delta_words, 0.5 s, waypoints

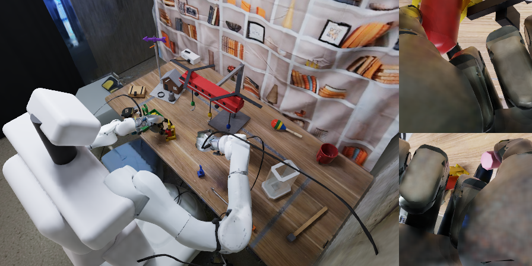R 40 995 690, 24 68 69, 95 -1 -32, 11, tips -38 -151 239, -39 -170 239, -18 -139 143, 9 -133 147, 29 -139 138. L -178 1130 863, 53 83 -17, 35 -2 94, 33, tips -14 153 232, -15 195 232, 1 151 133, 23 148 131, 42 154 122. Camera 1185, 0 80 60, 100 0 0

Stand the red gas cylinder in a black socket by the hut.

R right 0 tipaway 0 close 11t500500500i500500500r500500500 L left 28 up 2 near 5 tipaway 0 close 17
